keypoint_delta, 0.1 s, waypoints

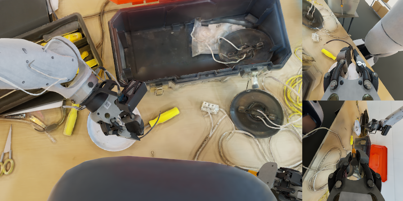R 242 845 -29, -87 44 23, -32 -85 42, 13. L -34 866 64, 70 39 -59, -48 -36 -80, 2. Camera 1027, 0 99 17, 100 0 0

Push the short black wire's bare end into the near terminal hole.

R500500500496489505504511494 L485507492515491511509489504
